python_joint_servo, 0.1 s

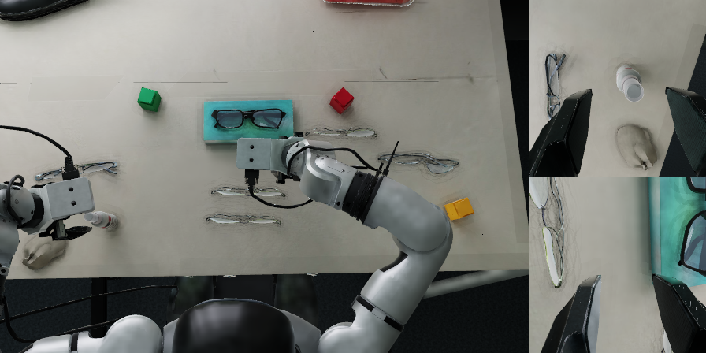R joints -95 -53 84 -9 51 54 34, 308 -46 79, 18 27 -94, 98 -2 19, 36. L joints -80 115 -81 -12 -39 12 -74, 196 269 140, 9 -33 -94, -96 -28 0, 53. Camera 128 -21 861, 18 -1 -98, 3 -100 1
right.servo_j([-1.664, -0.932, 1.472, -0.161, 0.887, 0.942, 0.593])
right.gripper.move(0.036)
left.servo_j([-1.401, 2.007, -1.407, -0.206, -0.678, 0.216, -1.298])
left.gripper.move(0.053)

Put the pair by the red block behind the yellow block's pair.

right.servo_j([-1.665, -1.003, 1.557, -0.024, 0.744, 0.764, 0.757])
right.gripper.move(0.041)
